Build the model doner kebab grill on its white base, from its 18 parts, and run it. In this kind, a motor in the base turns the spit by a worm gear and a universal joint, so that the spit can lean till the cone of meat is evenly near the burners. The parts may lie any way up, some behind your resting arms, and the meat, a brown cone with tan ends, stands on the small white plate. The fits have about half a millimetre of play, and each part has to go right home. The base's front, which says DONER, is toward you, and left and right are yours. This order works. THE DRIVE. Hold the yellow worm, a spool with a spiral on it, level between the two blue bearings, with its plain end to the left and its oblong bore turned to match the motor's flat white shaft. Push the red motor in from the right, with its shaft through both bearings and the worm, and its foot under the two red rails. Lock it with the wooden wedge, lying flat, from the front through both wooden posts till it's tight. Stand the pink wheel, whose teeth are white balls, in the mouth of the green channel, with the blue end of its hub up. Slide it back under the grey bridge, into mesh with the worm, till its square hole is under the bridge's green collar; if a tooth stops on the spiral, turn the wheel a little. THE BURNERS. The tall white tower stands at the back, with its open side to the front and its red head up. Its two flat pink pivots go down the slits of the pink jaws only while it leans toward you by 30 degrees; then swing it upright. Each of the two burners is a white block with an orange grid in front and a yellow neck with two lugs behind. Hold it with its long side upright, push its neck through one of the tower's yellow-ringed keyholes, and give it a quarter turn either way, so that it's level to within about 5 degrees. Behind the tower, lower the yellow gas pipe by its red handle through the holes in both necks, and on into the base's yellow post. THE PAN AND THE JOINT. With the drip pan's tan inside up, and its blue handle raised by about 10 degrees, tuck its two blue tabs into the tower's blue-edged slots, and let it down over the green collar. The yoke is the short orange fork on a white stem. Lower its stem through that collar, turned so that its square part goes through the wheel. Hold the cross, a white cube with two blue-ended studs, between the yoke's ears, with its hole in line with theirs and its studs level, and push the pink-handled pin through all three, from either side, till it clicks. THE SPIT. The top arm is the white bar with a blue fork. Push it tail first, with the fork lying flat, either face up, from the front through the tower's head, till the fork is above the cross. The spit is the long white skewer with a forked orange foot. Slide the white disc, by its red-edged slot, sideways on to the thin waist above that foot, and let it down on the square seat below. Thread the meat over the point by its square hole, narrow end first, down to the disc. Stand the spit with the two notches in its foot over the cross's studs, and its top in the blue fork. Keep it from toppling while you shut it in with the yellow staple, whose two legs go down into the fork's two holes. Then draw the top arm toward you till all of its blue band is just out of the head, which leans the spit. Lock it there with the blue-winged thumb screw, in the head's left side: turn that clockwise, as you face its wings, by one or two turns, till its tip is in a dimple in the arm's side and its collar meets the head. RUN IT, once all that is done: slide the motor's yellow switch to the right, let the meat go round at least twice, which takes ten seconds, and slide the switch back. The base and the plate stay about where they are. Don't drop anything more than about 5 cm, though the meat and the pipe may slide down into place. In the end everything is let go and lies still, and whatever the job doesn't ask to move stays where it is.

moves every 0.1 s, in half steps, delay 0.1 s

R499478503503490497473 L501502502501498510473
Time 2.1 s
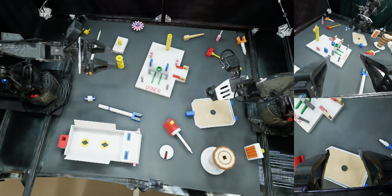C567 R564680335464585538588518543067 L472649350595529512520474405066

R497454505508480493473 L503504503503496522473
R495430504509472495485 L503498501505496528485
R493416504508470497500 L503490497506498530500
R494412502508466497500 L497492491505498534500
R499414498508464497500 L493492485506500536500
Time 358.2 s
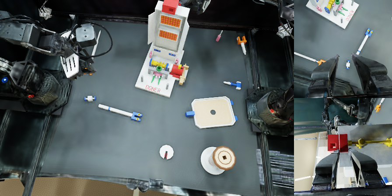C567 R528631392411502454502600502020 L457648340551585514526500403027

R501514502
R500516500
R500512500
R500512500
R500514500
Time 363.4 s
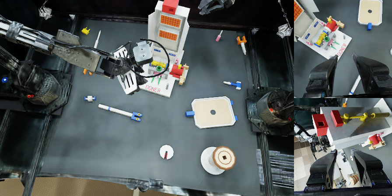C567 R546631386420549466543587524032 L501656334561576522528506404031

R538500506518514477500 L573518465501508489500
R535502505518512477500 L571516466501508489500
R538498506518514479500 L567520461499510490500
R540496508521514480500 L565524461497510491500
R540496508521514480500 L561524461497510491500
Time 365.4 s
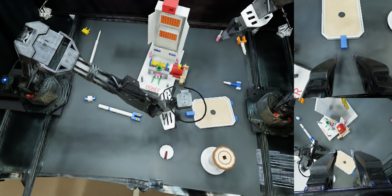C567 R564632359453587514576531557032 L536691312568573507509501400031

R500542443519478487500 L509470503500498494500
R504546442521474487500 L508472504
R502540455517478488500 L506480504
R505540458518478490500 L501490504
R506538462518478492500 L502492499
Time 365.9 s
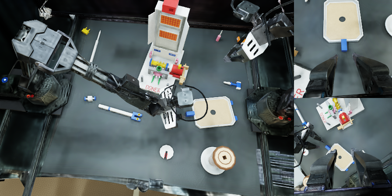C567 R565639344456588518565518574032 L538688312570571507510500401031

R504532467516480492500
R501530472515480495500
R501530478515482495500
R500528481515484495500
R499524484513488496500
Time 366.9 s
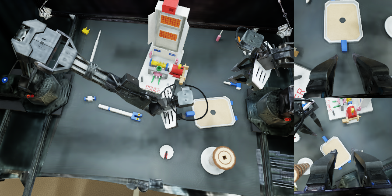C567 R569646332452585521546504589032 L538687313570571507510500401031

R494518496509492495500
R493516498507494496500
R492514501505496496500
R492510507
R490510508
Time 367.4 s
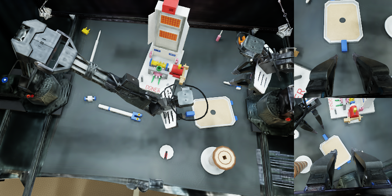C567 R570647330450584521542502591032 L538687313570571507510500401031

R492510507503502495500
R492510507
R493510504
R494504502
hold
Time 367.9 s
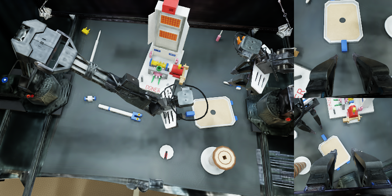C567 R569648331452585523543500590032 L538687313570571507510500401031

hold
hold
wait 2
L513516502498500501508
L527528504498500501508
L532538506498500501505
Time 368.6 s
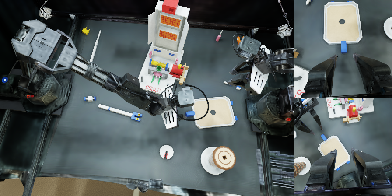C567 R569648331452585523543500590032 L539687312571570507510500401037

L527542510
L522538509
L518536509
L513532508
L513530508
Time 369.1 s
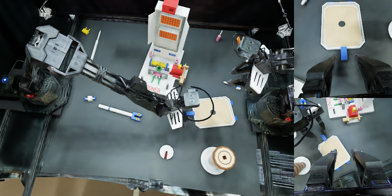C567 R569648331452585523543500590032 L544692313571570506510499400039

L511528509
L511528507
L511526509
L507524508
L502520506
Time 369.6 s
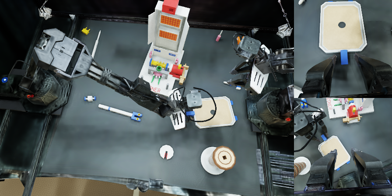C567 R569648331452585523543500590032 L547694313571570506510499400039

L500518506
L500514506
L498518507
L499516504
L499512504
L500506506
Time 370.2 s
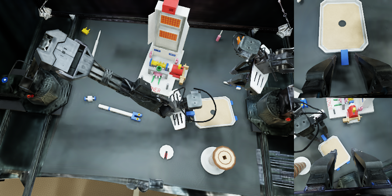C567 R569648331452585523543500590032 L547696313570571506510499400039

L499506503
L499504503
hold
hold
hold
L499498498502500499460
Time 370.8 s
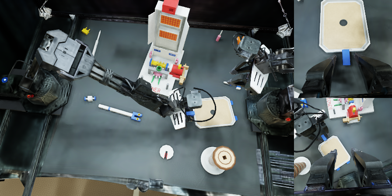C567 R569648331452585523543500590032 L547697314570571507510499401039

L499500498500500500460
L500500500500500500475
L497502499501500502485
L500500500500500500485
L499502498500500500485
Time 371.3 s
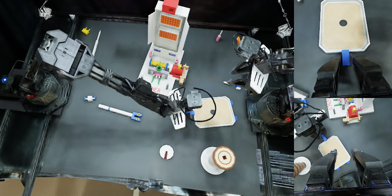C567 R569648331452585523543500590032 L547697314570571507510500400016

hold
hold
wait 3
L497456497499496498490
L494412496497492499490
L489394504493478498490
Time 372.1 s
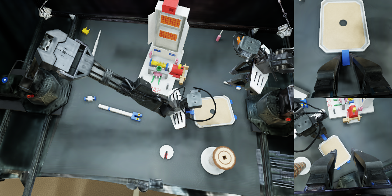C567 R569648331452585523543500590032 L546695315569572508512500401016

L484394510486466496490
L475412515487460498490
L473416520487458498490
L467422522489458497490
L463426521489458497490
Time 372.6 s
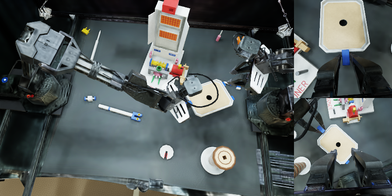C567 R569648331452585523543500590032 L541680319563574522539494408016

L456436519490460501490
L450446521491460503490
L446454520491460505490
L441464520494458506490
L433474520494458508490
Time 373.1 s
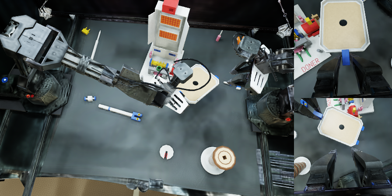C567 R569648331452585523543500590032 L530672325550579536567490427016

L426478518497458509490
L422482518499460511490
L418488519500460513490
L442494511501476508490
L449492511503478508490
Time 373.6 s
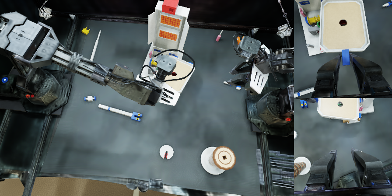C567 R569648331452585523543500590032 L516669329531583547588494452016

L449492511503478508490
L448492509503478508490
L464502512503486503490
L479512513503492503490
L487516513
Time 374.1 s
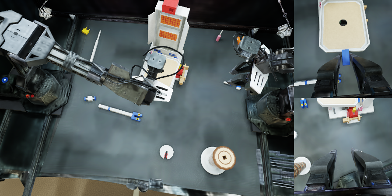C567 R569648331452585523543500590032 L507669332520583552594498466016

L492514513504498501490
L492516515
L492518515505498503490
L493518517
L493520517
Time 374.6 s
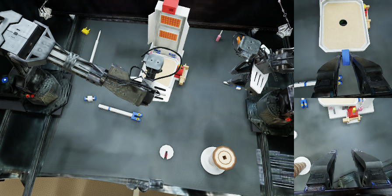C567 R569648331452585523543500590032 L507671332520583553594498467016

L492516515
L494512515
L496510512
L494510513
L496508512
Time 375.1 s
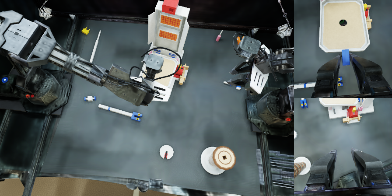C567 R569648331452585523543500590032 L506673333520582553594498467016

L496508508
L497504503
hold
hold
hold
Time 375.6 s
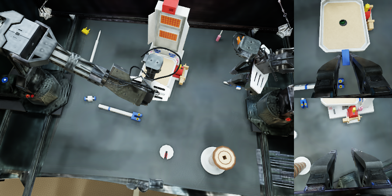C567 R569648331452585523543500590032 L506674334519582554595500467016

hold
L501500504
L501504510
L502504512
L504502511498498501490
L503502508
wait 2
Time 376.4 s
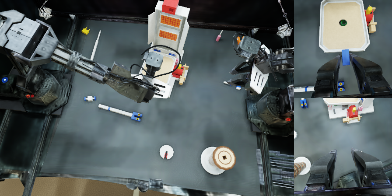C567 R569648331452585523543500590032 L506674337518582554595500469016

L503498497
L503498497
L503498497
L504496499
L504498499
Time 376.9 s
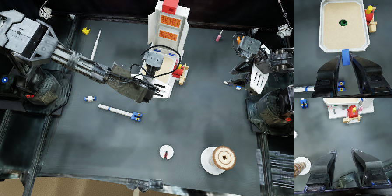C567 R569648331452585523543500590032 L506674337517582554595500469016

L504498499
hold
L503498497
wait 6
L500500500
hold
hold
hold
hold
hold
L502500506500502500490
L504502511
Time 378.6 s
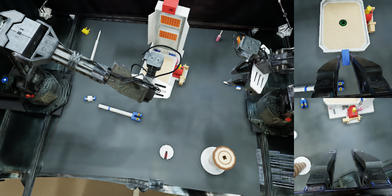C567 R569648331452585523543500590032 L506674337518583554595500469016

L503502509
L501502508
L501502508
L501502510
L501502510
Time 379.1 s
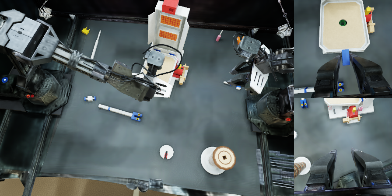C567 R569648331452585523543500590032 L507674338518583553595500468016

L501502508
L501502508
L501502510
L501502510
L501502510
L501500508
L500500500
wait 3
L499492492499500498490
L497482486498500494490
L496482482
L495484479
L497480478
L499478471498500494490
L500482475
L499490477497500497490
L497496484498500501490
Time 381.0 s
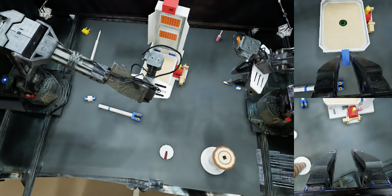C567 R569648331452585523543500590032 L506674336518582554595500468016

L497500484
L495500485
L497498484
L497498486
L497498484
L497500484
L497498486
L499498490
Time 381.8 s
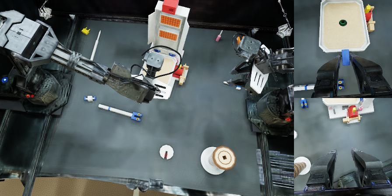C567 R569648331452585523543500590032 L506674335518583553595500468016

L500498494
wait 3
L499498504
L501500508502500499490
L502500512
L503500516
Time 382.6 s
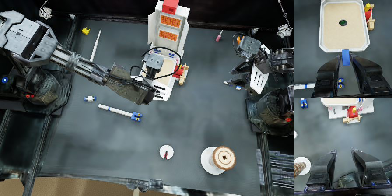C567 R569648331452585523543500590032 L506674335518583553595500468016

L502500512
L500502513
L500500513
L500500513
L499500511
L498502507
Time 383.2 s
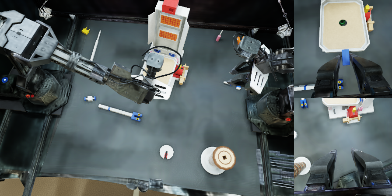C567 R569648331452585523543500590032 L507674336519583553595499468016

hold
hold
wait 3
L501498502
L499500504502502499490
L499498504
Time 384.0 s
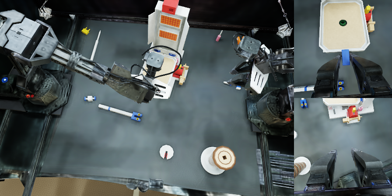C567 R569648331452585523543500590032 L506674336518582554595500468016

hold
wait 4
L504500505
L503502509
L503502509
L503502509
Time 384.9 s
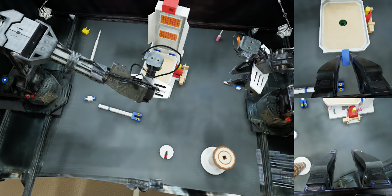C567 R569648331452585523543500590032 L506674337519582554594499467016

L502502512
L503502516
L503502514
L502502512
L502502512
L502500512
L502502512
L502500512
hold
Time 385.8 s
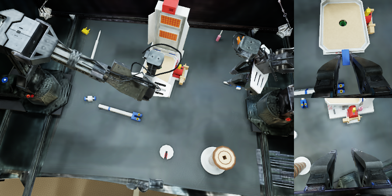C567 R569648331452585523543500590032 L507674339519582554595499467016

L501502496
L500502494
L500502494
L500500494
L501500496
hold
hold
hold
L499504498
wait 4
L501506496504500499490
L501510497509500497490
L499510498508500497490
L497506499
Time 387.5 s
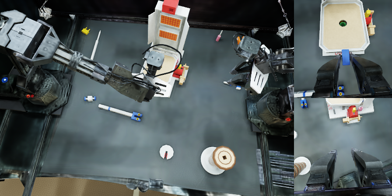C567 R569648331452585523543500590032 L507675339520580556595499468016

L498504501
L498502501
hold
hold
hold
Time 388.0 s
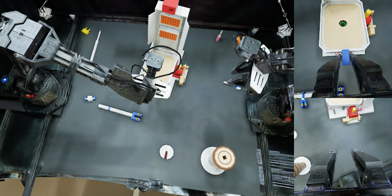C567 R569648331452585523543500590032 L507675339520579557595500468016

hold
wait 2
L500506500504500499490
L499510498508500497490
L499512498508500497490
L500512500508500499490
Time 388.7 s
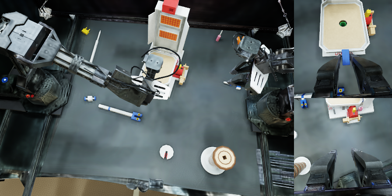C567 R569648331452585523543500590032 L507677338521578559595499468016

L500512500508500497490
L500514500509500497490
L500516500511500496490
L500516500512500498490
L498516501510500499490
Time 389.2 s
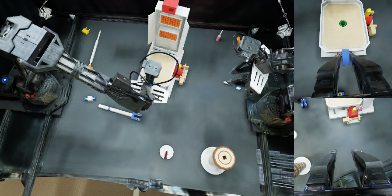C567 R569648331452585523543500590032 L507680338523573564595499468016

L498514501510500499490
L498514501508500499490
L498514501508500499490
L498510501506500500490
L499504503
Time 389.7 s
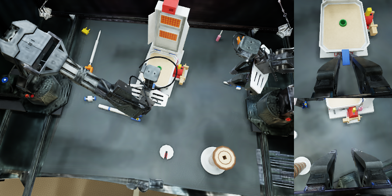C567 R569648331452585523543500590032 L507682338524569568595499468016

L498504501
hold
hold
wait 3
L498502501500500500514
L499502503500500500513
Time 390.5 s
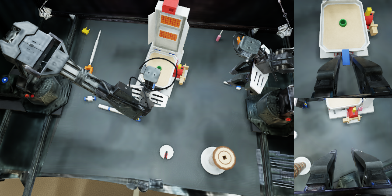C567 R569648331452585523543500590032 L507683338524568569595500468016

L499500503500500500510
hold
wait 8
R500506519501506496500 L497472486497502499500
R499510536500514494500 L495446472495504497500
R499512553499522490500 L496422463492506496500
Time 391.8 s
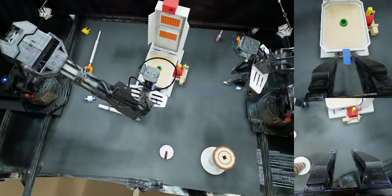C567 R569649332454585524544499590032 L506681338524569569595500468027

R496504537498516494500 L500440468494506496500
R498508545496516495500 L497436486491512499500
R500510557496520493500 L488428502486516503500
R504512568497526491500 L484422510486518503500
R506512570497526492500 L479424513486518503500
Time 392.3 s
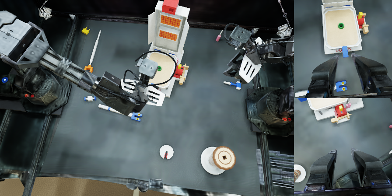C567 R569652343463589528556497583032 L504668333529573562591498460027

R511514570495526491500 L476424510486520503500
R515516575493528492500 L477420508487522500500
R521516575493528492500 L473422507489526497500
R526518578493528492500 L467424509489528497500
R527520575492528494500 L467428509489528497500
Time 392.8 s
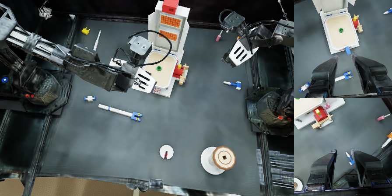C567 R573656358477593530571495570032 L498651335537579549583495444027

R533520573492528494500 L460444511491526499500
R539522571492528494500 L456456513494528500500
R541522571492528496500 L451464512496530501500
R544520570492528496500 L447480511499530504500
R548520568491526497500 L443496513500528506500
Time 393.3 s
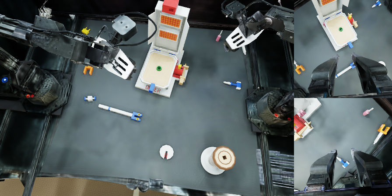C567 R581662373488595527584495554032 L487638337547581535569491428027

R551522565491526497500 L442508509501528508500
R556522561491526499500 L444514508501528508500
R560522558491526499500 L442522509503528508500
R561524556492526501500 L444526508503528508500
R563526551492526501500 L446528503503528508500
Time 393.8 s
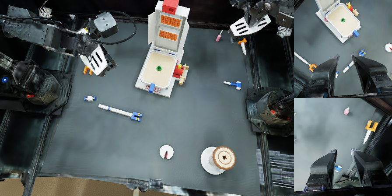C567 R593668386496598521592496538032 L473640339550583525551496414027

R563524549492526501500 L448532503503528508500
R561524545492524501500 L452530501502526506500
R563524538494522502500 L456532500501524504500
R559520533494520502500 L464530499501520504500
R554516528496518501500 L474528498501518504500
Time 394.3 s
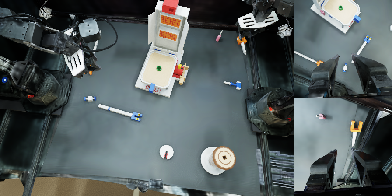C567 R606675394500599514598497522032 L460645340551584517533499406027

R543512521496514501500 L480524498501514504500
R523506513499508503500 L493516498501508504500
R515508512501506502500 L501510497
R509514508 L506508500
R509514509 L508506499
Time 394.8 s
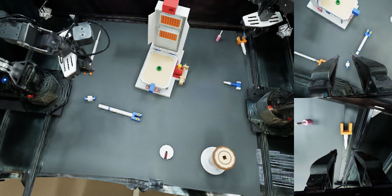C567 R612679398500599511599498515032 L456647340552584513526499404027

R510512505501504502500 L508508499
R509512501 L506506500
R511512501 L504502499
R510514499
R509512497498504501500
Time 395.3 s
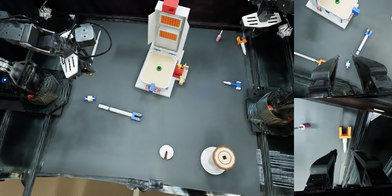C567 R613681400500599512599498513032 L456648340551585513526500403027

R509512495
R508508493
R508504493
R508504493
R508504491
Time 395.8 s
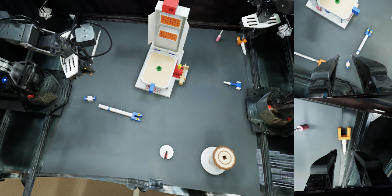C567 R614683400500599511599498513032 L456648340551585513526500403027

R506502492
R508502491
R503500497
R503498497
hold
hold
